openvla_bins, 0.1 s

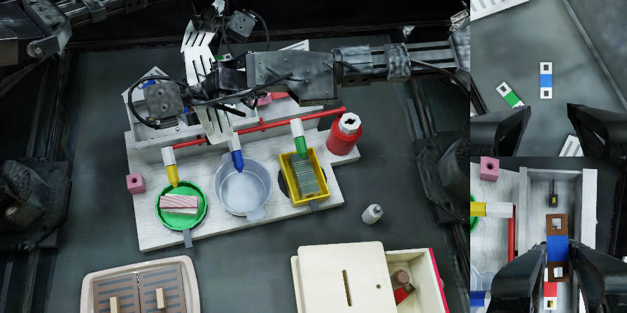R -93 -85 689, -57 11 81, -26 -96 -6, 20. L -54 -223 896, 19 46 87, -33 86 -38, 40. Camera 805, -2 -42 -91

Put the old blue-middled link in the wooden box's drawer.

135 131 126 129 129 124 0 128 128 128 128 128 128 161
